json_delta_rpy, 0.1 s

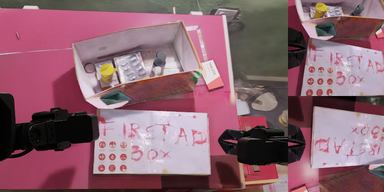R 339 -252 64, 28 43 -86, 95 1 31, 0. L 359 93 110, 35 -40 -85, -94 -14 -32, 0. Camera 150 6 859, 36 -6 -93, 1 -100 7

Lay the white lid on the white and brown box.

{"left": {"position": {"x": -5.3, "y": 2.9, "z": -10.8}, "rotation": {"roll": 0.5, "pitch": 0.1, "yaw": -1.6}}}
